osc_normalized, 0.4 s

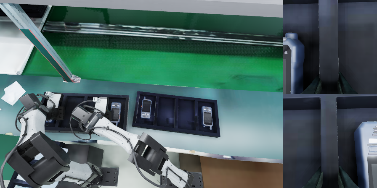R 312 206 64, 58 0 -82, 1 -100 0, 17. L 307 442 58, 40 2 -91, 2 -100 -1, 17. Camera 76 11 837, 42 0 -91, 5 -100 2

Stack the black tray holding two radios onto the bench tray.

[-0.001, 0.001, 0.000, 0.005, 0.002, -0.004, 0.40, 0.004, 0.001, 0.000, 0.002, 0.005, 0.000, 0.40]
